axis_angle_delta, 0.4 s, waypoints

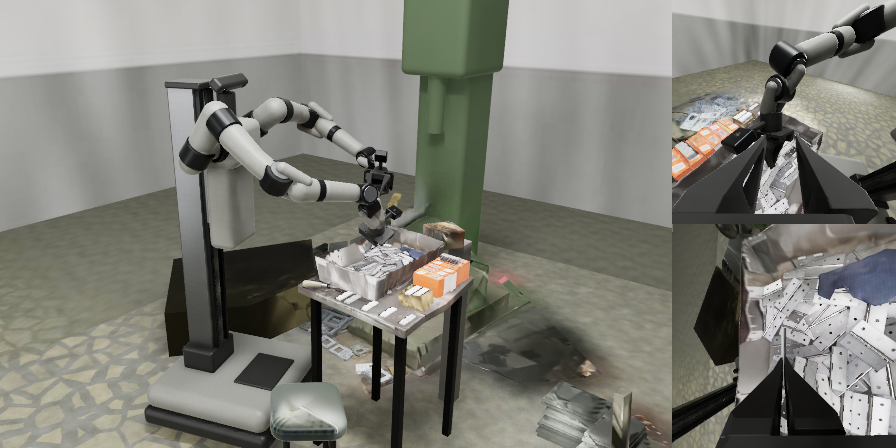R 450 129 91, -18 59 -79, 88 -27 -40, 2. L 430 168 257, 14 -96 -23, -98 -17 9, 36. Camera 985 -1639 832, -34 88 -34, 93 36 0

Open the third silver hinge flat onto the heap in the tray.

right position: 0.0 1.9 -2.5; rotation: -0.82 0.56 0.12 6.4; gripper: 0.0
left gripper: 3.6
